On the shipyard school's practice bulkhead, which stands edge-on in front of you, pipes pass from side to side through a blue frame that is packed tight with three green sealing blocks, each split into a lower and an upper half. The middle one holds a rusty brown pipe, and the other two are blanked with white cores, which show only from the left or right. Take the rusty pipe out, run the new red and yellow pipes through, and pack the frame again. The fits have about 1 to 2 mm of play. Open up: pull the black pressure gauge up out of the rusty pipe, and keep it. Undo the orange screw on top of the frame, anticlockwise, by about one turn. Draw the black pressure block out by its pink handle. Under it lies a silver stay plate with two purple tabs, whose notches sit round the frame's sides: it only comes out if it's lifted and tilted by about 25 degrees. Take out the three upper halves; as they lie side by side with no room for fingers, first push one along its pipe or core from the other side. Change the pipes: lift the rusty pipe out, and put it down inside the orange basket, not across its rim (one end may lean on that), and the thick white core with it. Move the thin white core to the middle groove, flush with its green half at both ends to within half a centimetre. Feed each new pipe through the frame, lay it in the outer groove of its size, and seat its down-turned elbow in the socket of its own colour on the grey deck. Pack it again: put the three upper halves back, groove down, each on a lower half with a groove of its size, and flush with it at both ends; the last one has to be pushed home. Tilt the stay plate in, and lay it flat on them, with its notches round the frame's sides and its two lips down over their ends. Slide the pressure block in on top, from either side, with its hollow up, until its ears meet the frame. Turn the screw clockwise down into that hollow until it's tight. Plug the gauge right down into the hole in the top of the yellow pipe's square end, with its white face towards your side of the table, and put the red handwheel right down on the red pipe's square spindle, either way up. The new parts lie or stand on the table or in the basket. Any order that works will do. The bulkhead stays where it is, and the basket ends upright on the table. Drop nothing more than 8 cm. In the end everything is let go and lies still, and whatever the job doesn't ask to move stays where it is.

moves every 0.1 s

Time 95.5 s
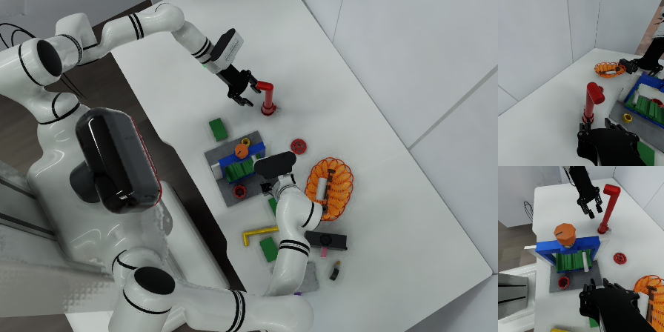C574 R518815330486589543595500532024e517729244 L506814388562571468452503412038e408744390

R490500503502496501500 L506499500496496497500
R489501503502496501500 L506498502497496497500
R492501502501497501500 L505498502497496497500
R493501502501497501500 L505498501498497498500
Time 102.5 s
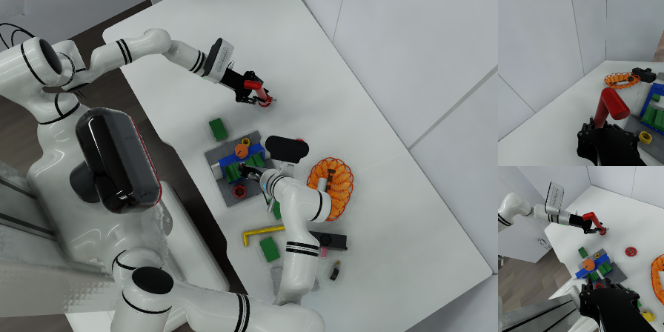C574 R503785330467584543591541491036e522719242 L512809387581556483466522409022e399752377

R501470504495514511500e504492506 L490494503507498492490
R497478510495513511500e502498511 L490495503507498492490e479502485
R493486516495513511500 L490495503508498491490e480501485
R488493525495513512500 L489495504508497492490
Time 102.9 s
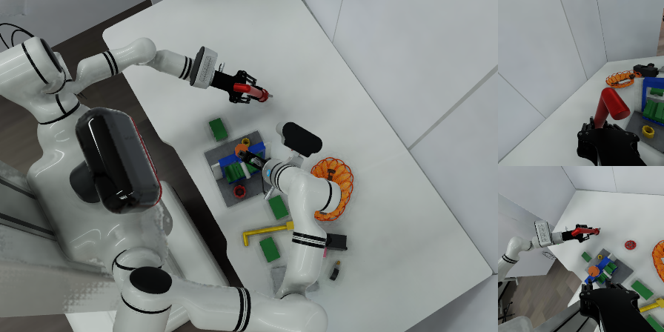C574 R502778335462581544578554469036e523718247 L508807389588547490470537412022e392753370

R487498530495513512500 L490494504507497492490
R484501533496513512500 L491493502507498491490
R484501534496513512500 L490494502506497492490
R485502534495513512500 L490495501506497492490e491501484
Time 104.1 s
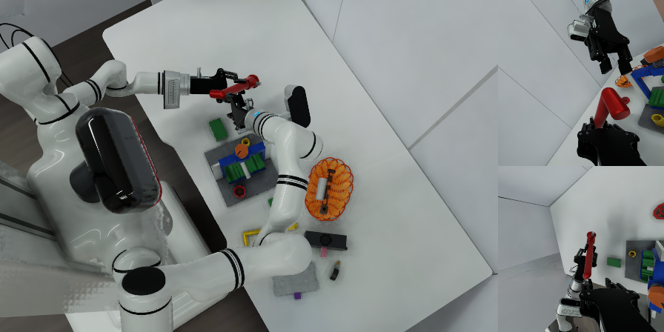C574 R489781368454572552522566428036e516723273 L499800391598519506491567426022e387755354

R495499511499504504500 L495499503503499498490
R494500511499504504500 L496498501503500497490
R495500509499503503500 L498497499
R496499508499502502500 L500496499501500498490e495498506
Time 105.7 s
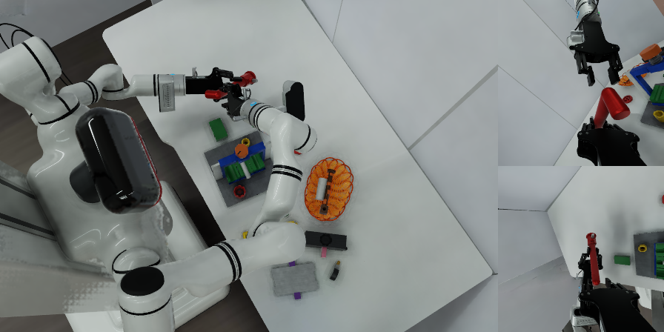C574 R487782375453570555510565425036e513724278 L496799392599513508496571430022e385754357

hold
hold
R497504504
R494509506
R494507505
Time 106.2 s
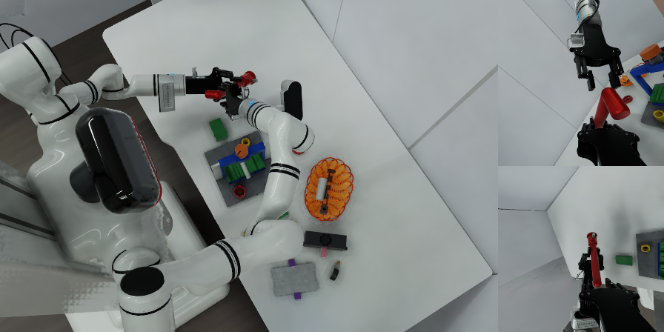C574 R485783376453569555509566425036e512725279 L496799392599513508496571430022e385754357

R496507504499500500500
R497506504
R496506504
R497505503
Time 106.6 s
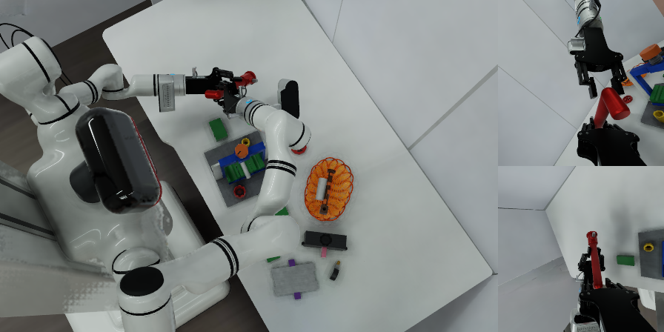C574 R484785378453569555509565425036e510725281 L496799392599513508496571430022e385754357

R498504502
R498504502
R498505502
R497505503
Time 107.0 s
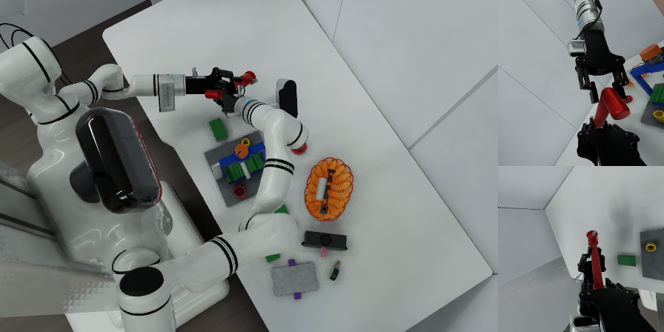C574 R483787379453569555509565425036e510725282 L496799392599513508496571430022e385754357

R498503502e501495504
Re502495503
R503499501
R504500500500500500465
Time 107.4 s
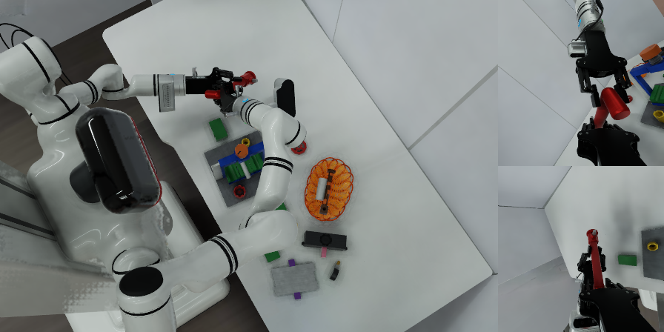C574 R482788379453569554509565425030e510725283 L496799392599513508496571430022e385754357

R503500500500500500465
R501500500500500500478
R500500500500499500479
R500500500500499500479
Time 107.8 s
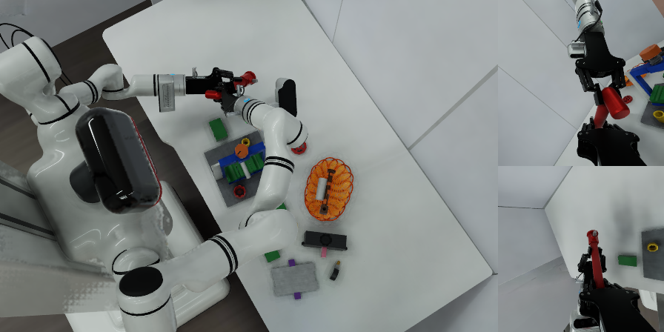C574 R482787379453569554509565425022e510724283 L497799392599513508496571430022e385754357

R500500500500500500479
R500501499
hold
hold
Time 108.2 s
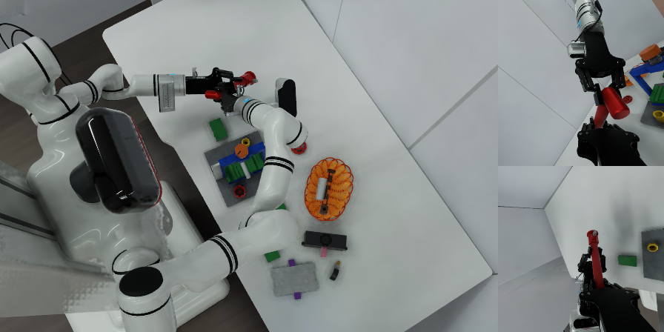C574 R482787379453569554509565425022e510725283 L496799392599513508496571430022e385754357

hold
L500500500500500500516
L500500500500500500516
L500500500500500500514
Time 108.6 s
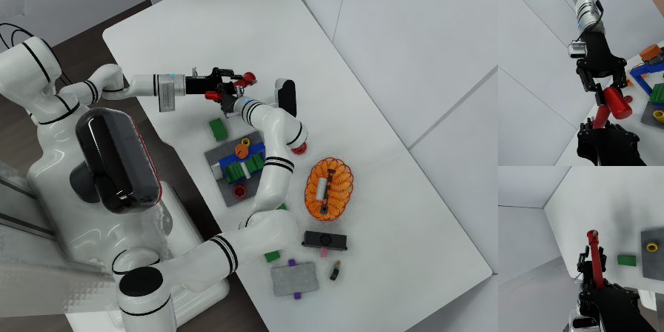C574 R482788379452569554509565425022e510725283 L496799392599513508496571430035e385754357

hold
hold
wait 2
L485498499
L471496498
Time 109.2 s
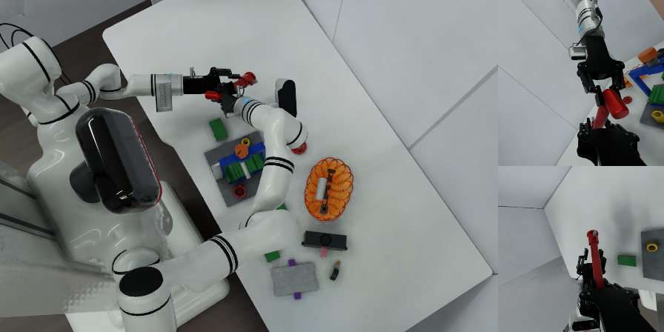C574 R482788379453569554509565425022e510725283 L493798391599513507496572430037e383753356

L462498498
L462498498
L474499499
R506492488501496496490 L489500500
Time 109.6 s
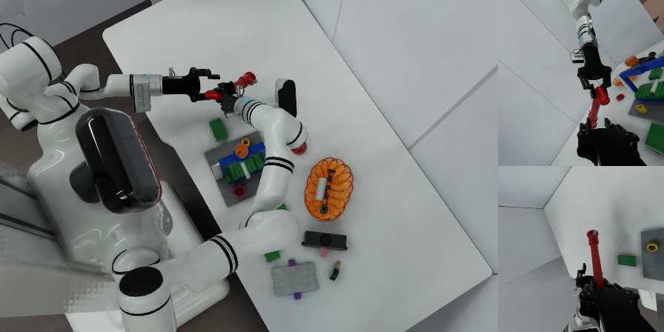C574 R482787378452569554511565425022e510724282 L481797391599513508496571430037e376750354

R512486476503492493490 L498499499
R517487475503492493490 Le495497507
R518489474502493493490 Le495497508
R515485472503492492490 L499501502
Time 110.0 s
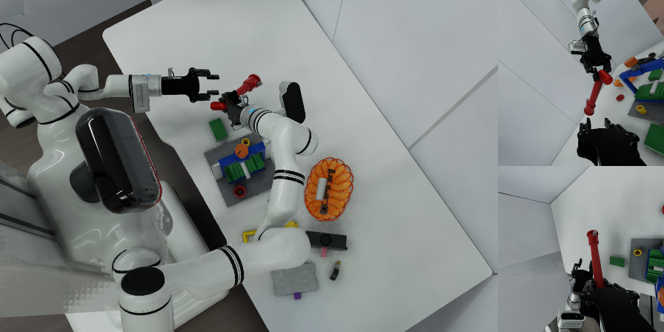C574 R487781368453572552526567431022e516722274 L481797391599513508496571430037e374749355

R517484470503491492490
R518485469503491492490
R517484470503491492490
R516485470503491492490
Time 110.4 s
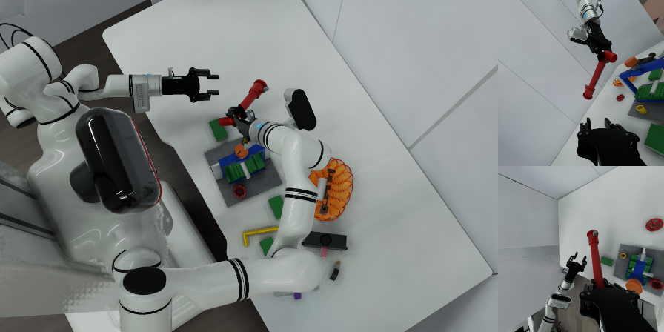C574 R493774356454574549543566439022e521718264 L481797390599513508496571430037e374749355

R517488469503491492490
R516490467503491492490 Le497498507
R515492468503492493490 Le497497508
R514496467503492493490 L499500502
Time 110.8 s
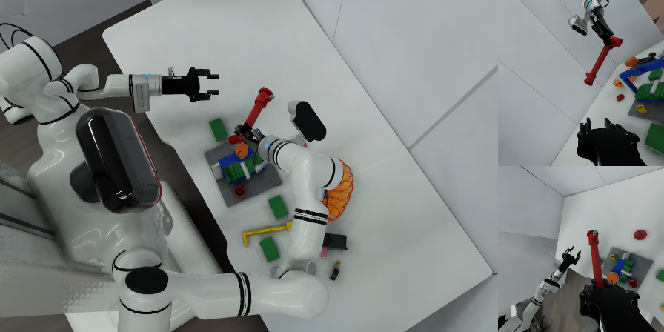C574 R498770344457577547558564450022e524716254 L481797391599513508496571430037e373749357

R514501464503492492490
R513502464503492492490
R513504464503492493490e496506473
R512507464502492493490e494508473
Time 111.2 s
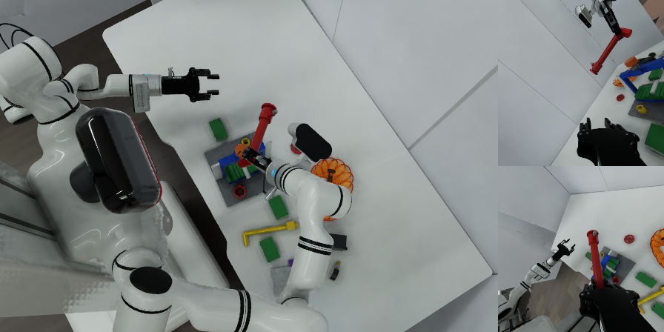C574 R503771330459579546571559462022e523716243 L481797390599513508496571430037e373748357

R510511463502492493490
R506506477501495496490
R507505477501496496490
R508506471503492494490 Le498498506
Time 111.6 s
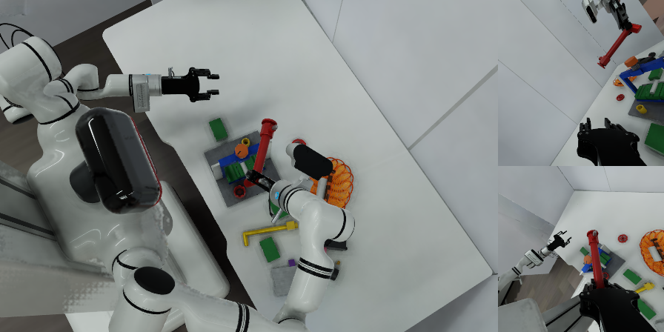C574 R506773319462581545580553472022e521717234 L481797390599513508496571430037e373748357

R511509463502492494490 Le498498506
R507506476501496496490
R506505477501496496490
R508506471503493494490
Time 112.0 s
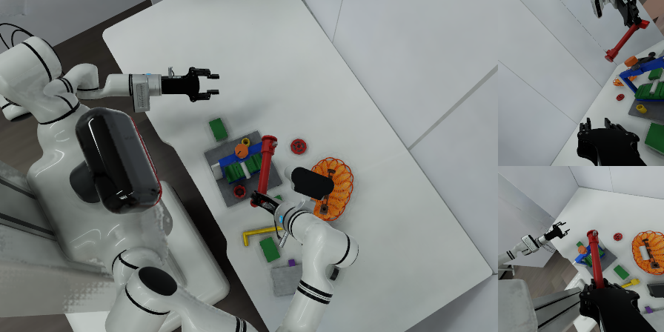C574 R509776308464582544586547482022e517718225 L481797391599513508496571430037e373748358

R511509463502492493490e485505475
R506506476501496496490e490505486
R504510478502495496490
R506514473504490492490
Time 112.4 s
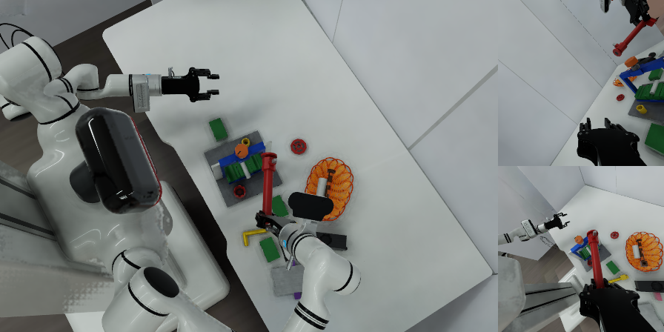C574 R512779297467584544592540494022e512719218 L481797391599513508496571430037e373748358

R506514473502492494490
R503520483502491493490
R501528488504488490490
R496535497505488490490 Le499498506
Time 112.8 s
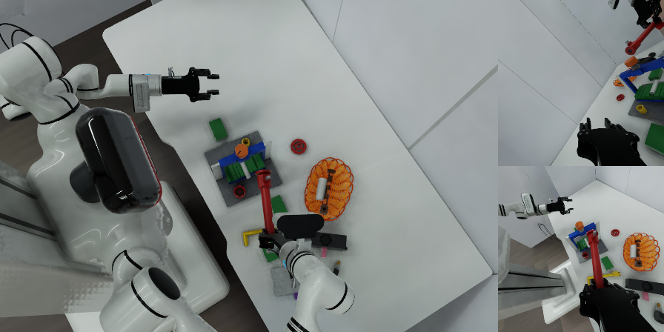C574 R514789290472586543596527510022e507722213 L481797390599513508496571430037e373748359

R494535506505490492490 Le498498506
R493526509504492494490
R493526509503492494490
R494529510503491493490
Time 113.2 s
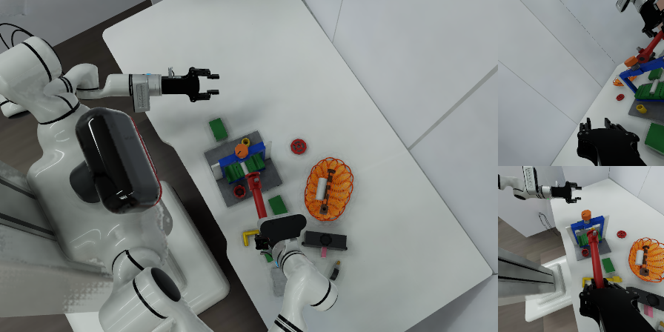C574 R512801293475587543596515525022e502729214 L481797391599513508496571430037e372747360

R493528510503492494490e487521507
R496516507503496496490e490515505
R495513506502496498490
R496514505502495497490
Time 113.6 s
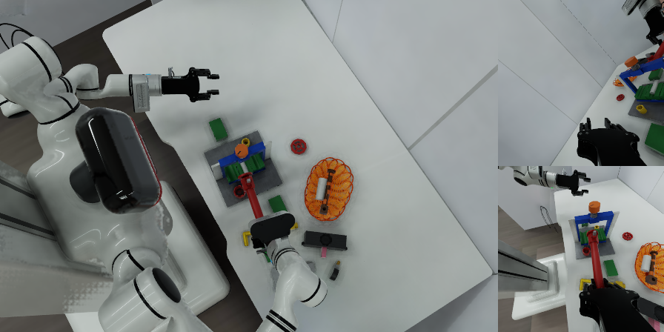C574 R511808295477587544594508533022e499734215 L481797391599513508496571430037e372747360

R496513506502496497490
R497511505502497498490
R497509503501497498490
R497507503
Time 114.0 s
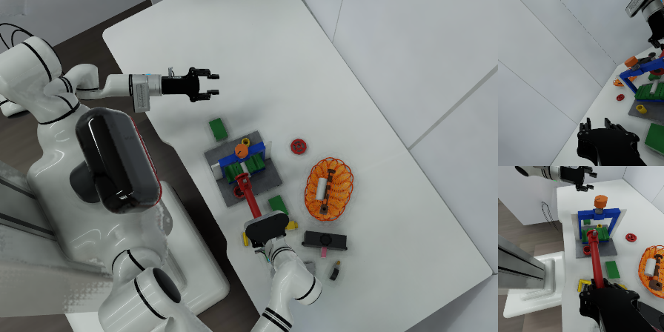C574 R510813297479587545593504537022e497736216 L481797391599513508496571430037e372747360

R497506503501498499490
R497506503
R497506502501498499490
R497506503
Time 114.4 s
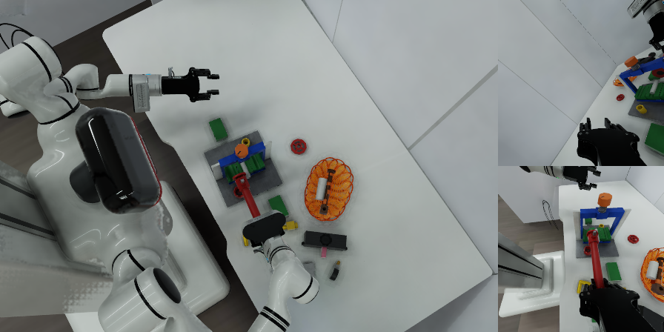C574 R510815298479587546592501539022e496737217 L481797391599513508496571430037e372747360

R498505502500499499490
R498502501 Le499499505
R498500501 Le499499505
hold
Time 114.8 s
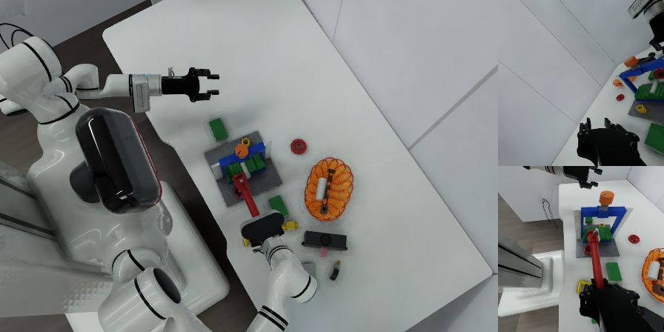C574 R510815298480587545592500540022e496738217 L481797391599513508496572430037e372747361

hold
hold
hold
hold
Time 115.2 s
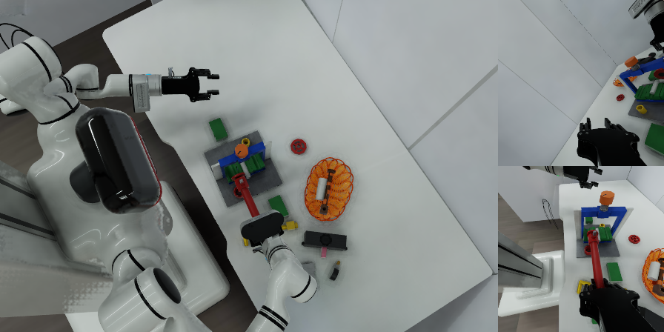C574 R509816298480587545592501540022e496738217 L481797391599513508496571430037e372747361

hold
hold
R494501514
R488500528
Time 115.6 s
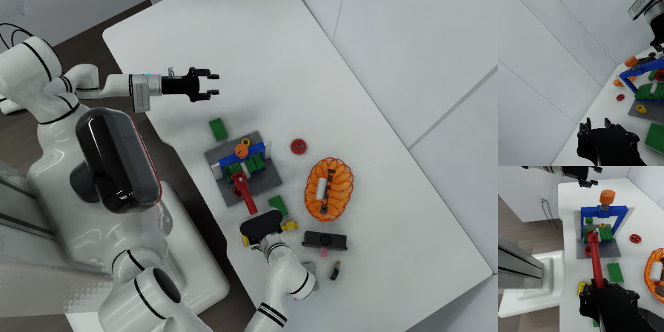C574 R508816301480587545592502539022e496739219 L481797391599513508496571430037e372747361

R491498524
R492499522
R489502525
R483501532
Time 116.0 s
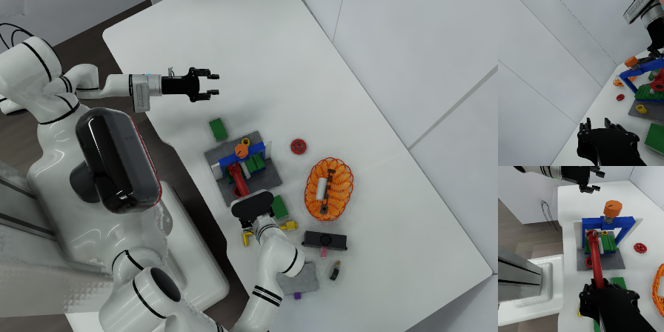C574 R503816311479587545592501539022e498742225 L481797391599513508496571430037e372747361

R484502528
R485503525
R486503524
R491502516
